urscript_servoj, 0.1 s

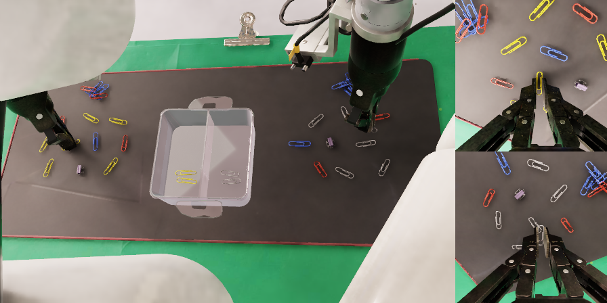R joints 118 -59 -93 64 -87 -81 59, 428 -241 54, 1 5 -100, 89 -45 -1, 7. L joints -120 68 101 -61 88 79 -68, 430 224 15, -1 0 -100, -87 -50 1, 7. Camera 4 -205 865, 42 18 -89, 5 -98 -17
servoj([2.0605, -1.0319, -1.6170, 1.1146, -1.5271, -1.4094, 1.0242]) # right
rq_move(237) # right
servoj([-2.0863, 1.1874, 1.7640, -1.0619, 1.5355, 1.3739, -1.1848]) # left
rq_move(237) # left

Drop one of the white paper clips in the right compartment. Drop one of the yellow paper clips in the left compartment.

servoj([2.0787, -1.0721, -1.5996, 1.1393, -1.5038, -1.4176, 1.0767]) # right
rq_move(255) # right
rq_move(255) # left
